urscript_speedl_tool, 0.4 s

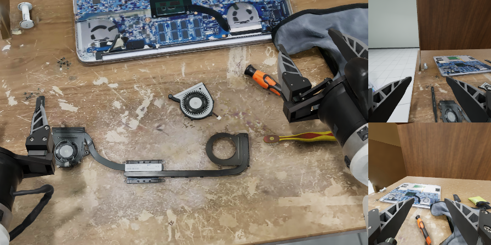R 160 653 384, -33 25 91, 94 2 34, 70. L -228 681 312, 2 30 95, 100 -1 -2, 77. Camera 790, 0 92 40, 100 0 0

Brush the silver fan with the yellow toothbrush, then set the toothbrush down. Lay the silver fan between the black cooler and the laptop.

speedl(in_tool([-0.027, 0.029, -0.045, 0.62, -0.20, -0.35]), a=5) # right
rq_move(150) # right
speedl(in_tool([0.001, 0.111, 0.044, -0.52, -0.24, 0.21]), a=5) # left
rq_move(43) # left
